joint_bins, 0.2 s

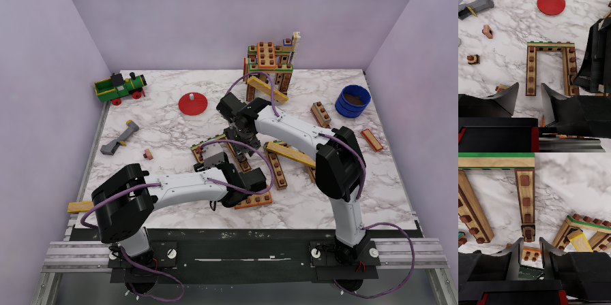R joints 44 121 103 -59 5 18, 313 -8 73, 21 8 -97, 43 -90 2, 37. L joints -66 98 63 -58 -61 -94, 237 104 96, 78 39 -50, 45 -89 0, 50. Camera -107 49 848, 48 -1 -88, -1 -100 0

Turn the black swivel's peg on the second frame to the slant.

128 129 125 131 128 128 108 128 128 128 128 128 128 147
